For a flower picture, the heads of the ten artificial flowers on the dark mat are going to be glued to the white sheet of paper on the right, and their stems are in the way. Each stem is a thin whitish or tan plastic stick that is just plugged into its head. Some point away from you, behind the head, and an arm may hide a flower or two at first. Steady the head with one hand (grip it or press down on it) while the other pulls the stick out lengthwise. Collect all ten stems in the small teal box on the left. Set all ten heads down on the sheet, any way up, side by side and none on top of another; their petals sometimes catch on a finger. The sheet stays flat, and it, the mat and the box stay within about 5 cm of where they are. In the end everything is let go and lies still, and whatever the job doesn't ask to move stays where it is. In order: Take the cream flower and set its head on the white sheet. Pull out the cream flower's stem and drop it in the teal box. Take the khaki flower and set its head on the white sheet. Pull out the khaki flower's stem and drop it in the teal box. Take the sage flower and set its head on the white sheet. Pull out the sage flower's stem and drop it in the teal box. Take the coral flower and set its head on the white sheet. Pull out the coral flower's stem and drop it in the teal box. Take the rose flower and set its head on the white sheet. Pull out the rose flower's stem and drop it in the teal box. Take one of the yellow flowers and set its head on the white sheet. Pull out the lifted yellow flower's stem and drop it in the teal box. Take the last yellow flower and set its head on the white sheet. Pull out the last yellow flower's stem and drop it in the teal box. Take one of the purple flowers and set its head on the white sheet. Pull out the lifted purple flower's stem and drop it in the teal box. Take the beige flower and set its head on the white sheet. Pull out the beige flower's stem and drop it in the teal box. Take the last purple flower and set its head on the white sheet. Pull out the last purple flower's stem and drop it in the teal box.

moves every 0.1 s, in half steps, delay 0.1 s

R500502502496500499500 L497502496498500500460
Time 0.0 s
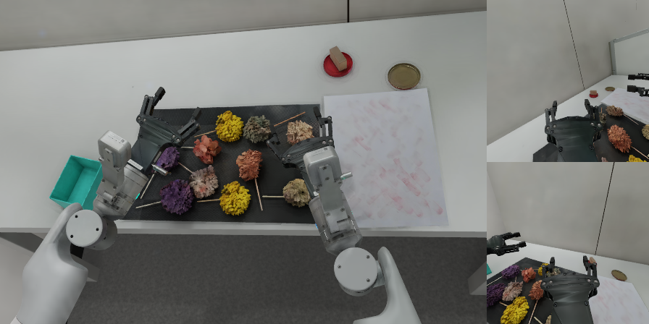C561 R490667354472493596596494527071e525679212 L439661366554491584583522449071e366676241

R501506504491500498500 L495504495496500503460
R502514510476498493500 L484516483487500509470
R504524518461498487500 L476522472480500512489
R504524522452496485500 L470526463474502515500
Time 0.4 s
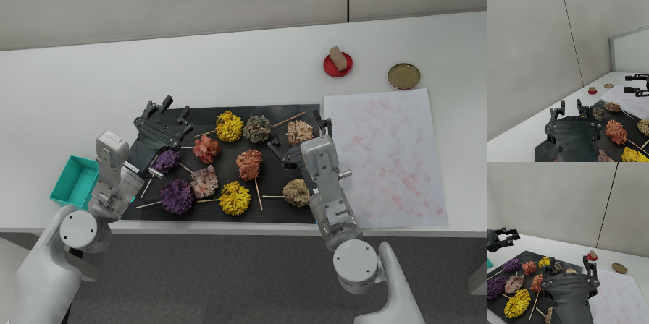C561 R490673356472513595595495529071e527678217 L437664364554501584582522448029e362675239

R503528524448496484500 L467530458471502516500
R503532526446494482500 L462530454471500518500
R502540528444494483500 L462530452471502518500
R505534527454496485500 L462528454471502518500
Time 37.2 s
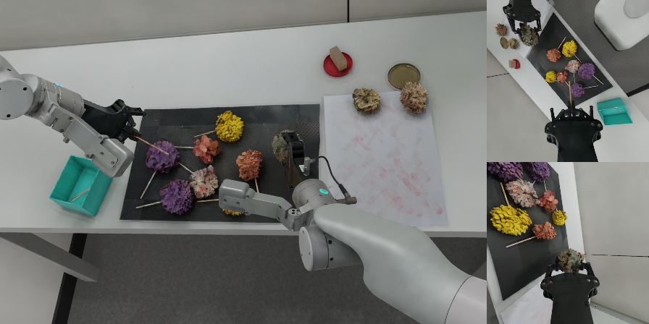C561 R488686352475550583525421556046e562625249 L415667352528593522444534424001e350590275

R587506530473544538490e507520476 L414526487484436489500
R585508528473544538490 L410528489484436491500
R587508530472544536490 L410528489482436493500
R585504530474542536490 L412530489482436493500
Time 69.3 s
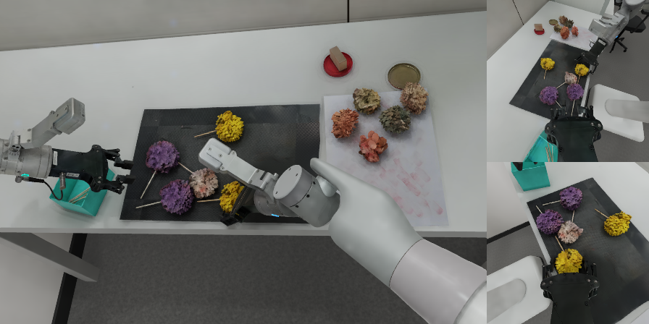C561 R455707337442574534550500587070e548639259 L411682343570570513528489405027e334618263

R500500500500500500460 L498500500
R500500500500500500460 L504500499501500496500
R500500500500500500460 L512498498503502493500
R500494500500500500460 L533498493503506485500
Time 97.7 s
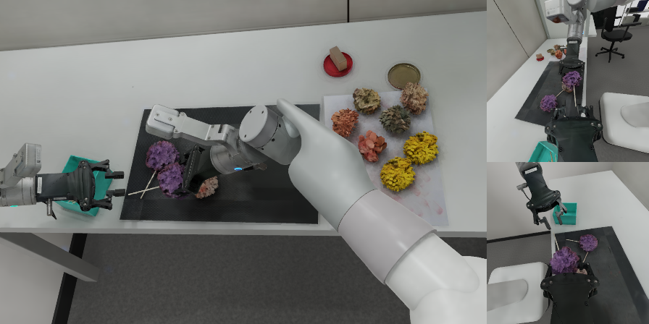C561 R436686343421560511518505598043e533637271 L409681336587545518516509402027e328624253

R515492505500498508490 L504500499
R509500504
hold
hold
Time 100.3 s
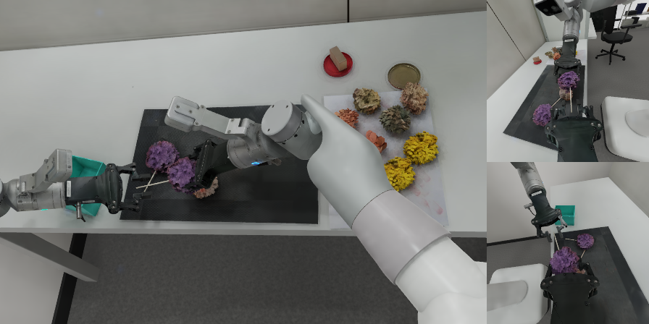C561 R437685344419557510517506598043e534637270 L419685337588543518516509402027e331627256

L500500500500502500472
L500500500500502500472
L498500502500500500484
hold
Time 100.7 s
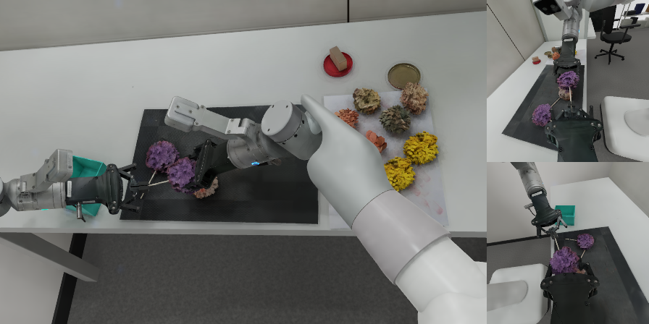C561 R437685344419557510517506598043e534637270 L419685336588544518515509402001e331627257

L494498499
R502500502 L485498499
L467500496
L452500493
L460500496
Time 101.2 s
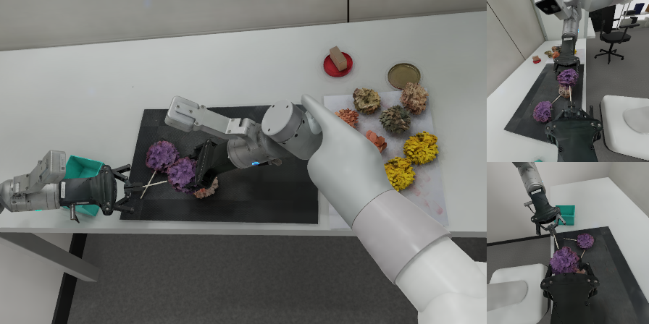C561 R438685344419557510517506598043e535637270 L414685335588544517515509402001e330627255

L471502498
R520502500500510498490 L472498503496496509499
R538504498497520496490 L464498511491490518499
R570508494495536495490 L451490518487486527499
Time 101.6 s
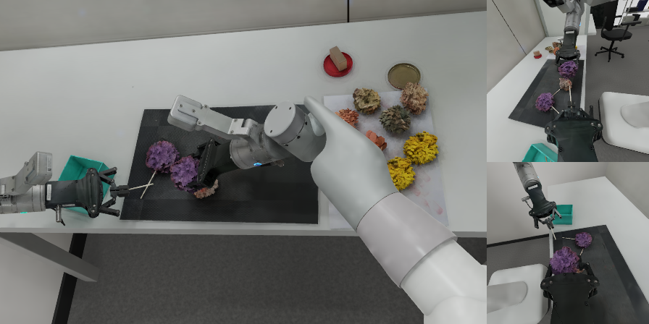C561 R442686344421559516524506597043e539638266 L407686336584550519518507402001e329624253

R590510492495546493490 L441488520484482534499
R610514488494554491490 L437484523485480536499
R614512488494558491490 L437484523485480536499
R619514484492560491490 L437484523483482536499
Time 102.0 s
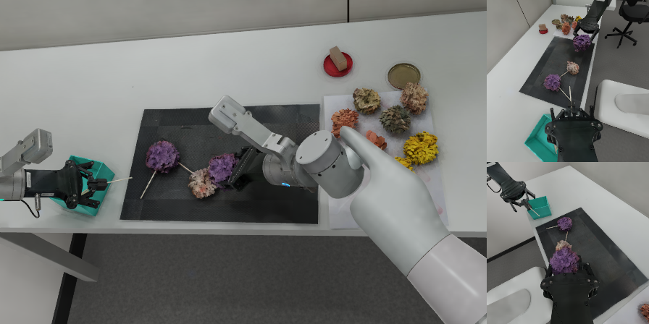C561 R460687344434563540556507583043e551640254 L396685340568570522530501405001e327619252

R619516484492560491490 L440482524482482534499
R619516484492560491490e524528426 L440482526484482534499
R617516485492560491490e513532434 L438484525485480536499
R617518485492560491490 L442490524484480534499
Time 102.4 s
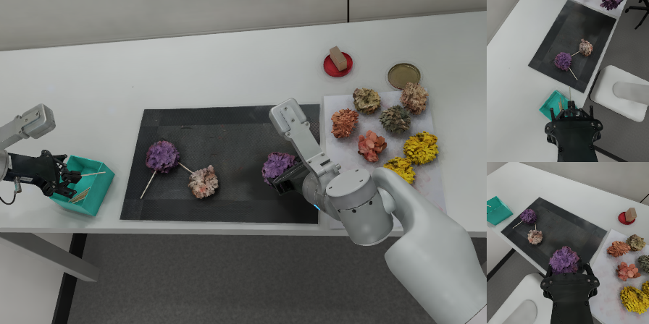C561 R489690343466570563590505543043e559645238 L380684344540590518545498411001e330615257

R620518486494560491490 L445494523484482532499
R603524494495552493490 L461514518488488523499
R585534497495544493490 L476530513493492514499
R546546507495526497490 L487554505495496507499
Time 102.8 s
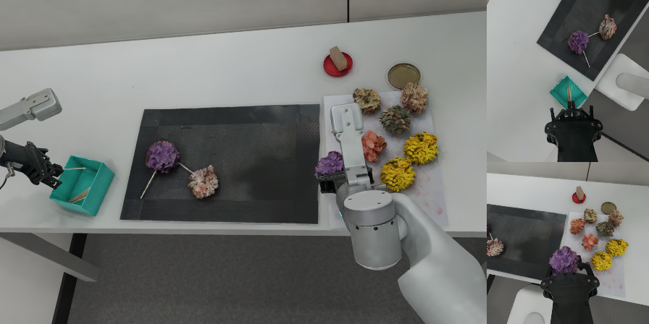C561 R512694342497574568600499505043e559649231 L371686348522597513553499415001e333613263

R513556514498508500490 L496570499
R499556515 L501566496
R496554511 L504554497
R493536507 L504532499
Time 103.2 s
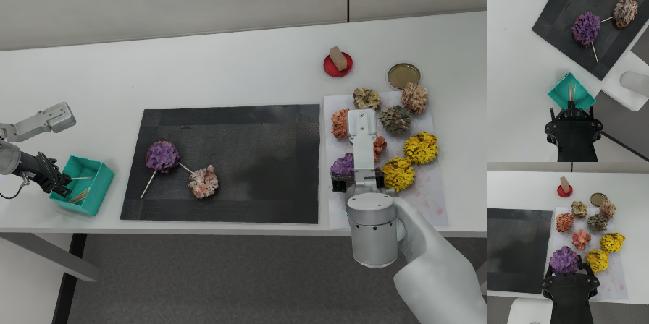C561 R515703345500574567600499501043e557652232 L369697348520597513554500416001e335616265

R495520503 L504516499
R494508501 L504504501
R496502501 L504502501
R496500501
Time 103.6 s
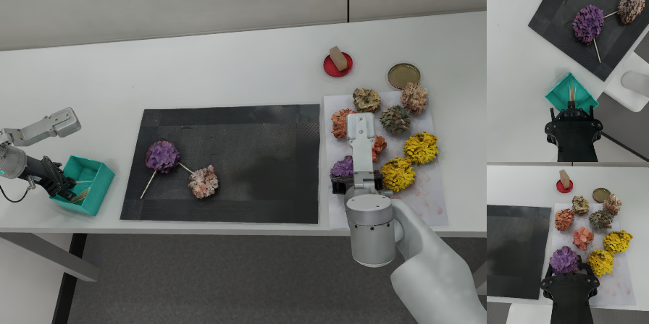C561 R514707345500574567600499501042e556653232 L370701348521597512554499416001e335617265

R496500501
R496500501 L504500501
R496500501 L504500501
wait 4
R500500500500500500529 L500498500500500500527
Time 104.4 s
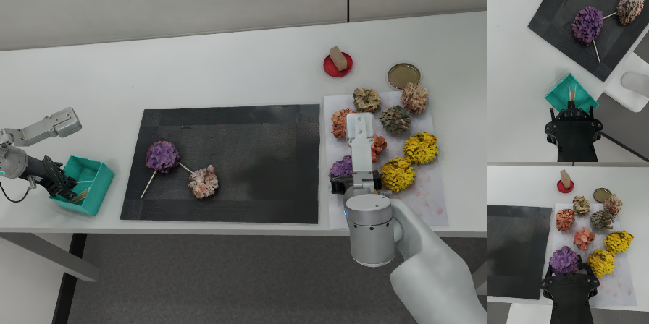C561 R514707345499574567600500501042e556653233 L370701348521597512554499416001e335617265

R500500500500500500529 L500498500500500500527
R499492496500500500525 L500492500500500500520
R499486494500500500507 L500484500500500500505
R503460485 L498458500
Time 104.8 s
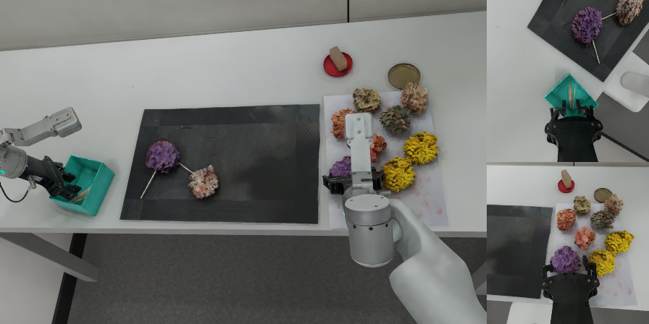C561 R513705345499574567600500502070e557652232 L371699348521597512553499415027e335616265

R506438476 L496438499
R498436480 L500436502
R491446484 L504446501504500499500
R455464491500496500500 L522466500509508492500
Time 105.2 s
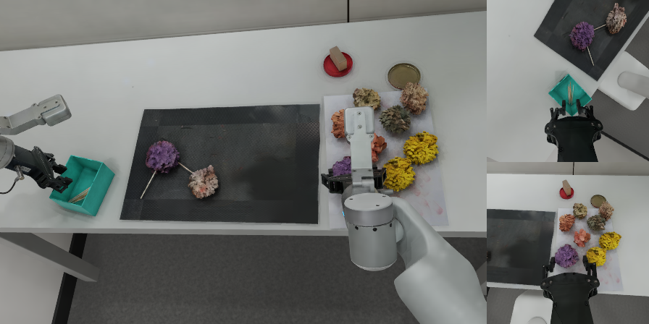C561 R513695341499575567600500501070e558651232 L371689348522597513553499415027e334614264

R426476498502494500500 L536480497512516487500
R390486499500490502500 L550490496513522483500
R378488500500490502500 L556492493515522481500
R372488501500490502500 L560492492515522481500
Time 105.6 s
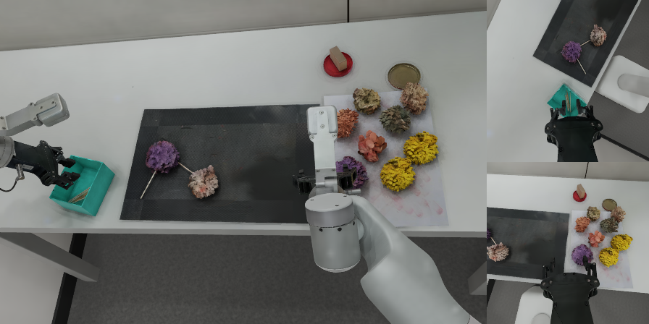C561 R494691340497574567600499506070e550656239 L381685348535592518541503409027e332614261

R374492501500488500500 L560492492515524483500
R376496500500488500500 L560494494517524482500
R378496500500490502500e417528545 L560494492516524480500
R378500500500490502500 L559494490515524481500
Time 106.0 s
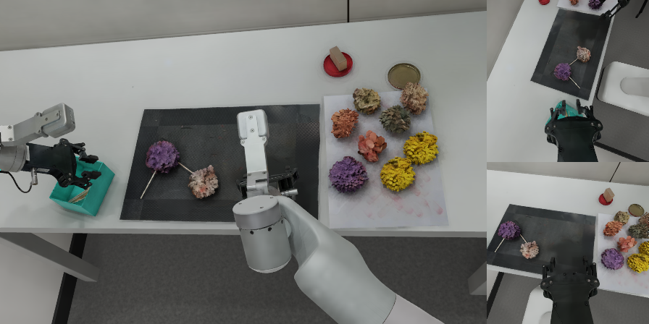C561 R469690341491574566599499514070e535662249 L395682347551583521524510404027e331616260

R378504500498490500500 L560492492515522481500
R386504500498492500500 L558494495515522483500
R396502500500492500500 L554496493513520485500
R433504501 L534498495508512490500
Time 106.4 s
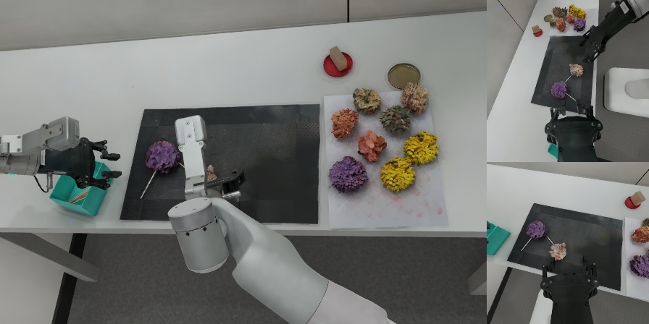C561 R446691341487575565598500520070e521665256 L407680346565573521510518402027e332619260

R465502501 L516498497503506495500
R490502502 L506500501
hold
hold
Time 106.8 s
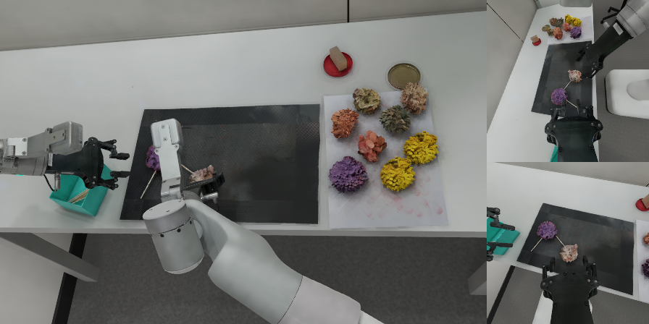C561 R441691341487575565598499521070e516665258 L409680346567572520508520402027e332619261

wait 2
R501506504
R500514508
R498536519
R497556527
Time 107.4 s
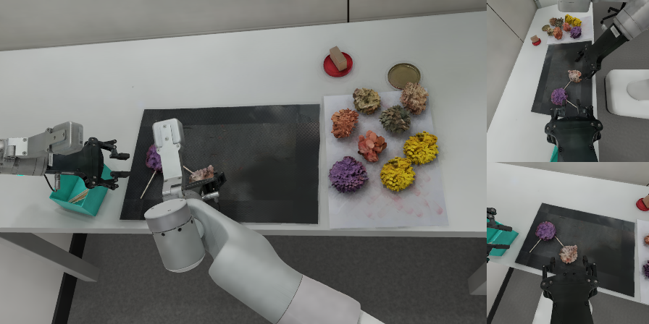C561 R441694343486574565598500521070e515664258 L409680346567572520508520402027e332620261

R496562523
R496560519
R496540511
R499522506
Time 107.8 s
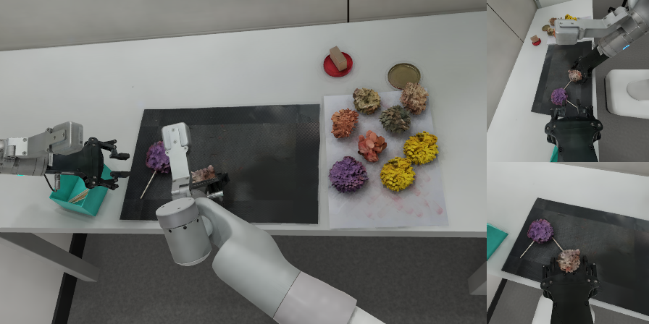C561 R440705347487575565598499521070e515664258 L409680346567572520508520402027e332620261

R498506502
hold
hold
hold
